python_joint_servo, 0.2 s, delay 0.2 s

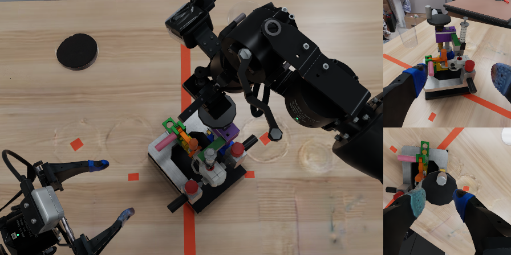R joints 75 23 -71 76 71 -6 -84, 368 -45 241, 18 17 -97, 68 -73 -1, 32. L joints -13 -68 63 95 -36 -19 -39, 239 95 205, 46 -88 -12, -89 -47 1, 69. Camera 129 -4 816, 30 -1 -95, -4 -100 0
right.servo_j([1.308, 0.405, -1.245, 1.334, 1.234, -0.102, -1.473])
right.gripper.move(0.032)
left.servo_j([-0.225, -1.184, 1.104, 1.665, -0.623, -0.337, -0.681])
left.gripper.move(0.069)

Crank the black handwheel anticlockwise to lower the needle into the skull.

right.servo_j([1.289, 0.386, -1.263, 1.300, 1.215, -0.090, -1.430])
left.gripper.move(0.070)
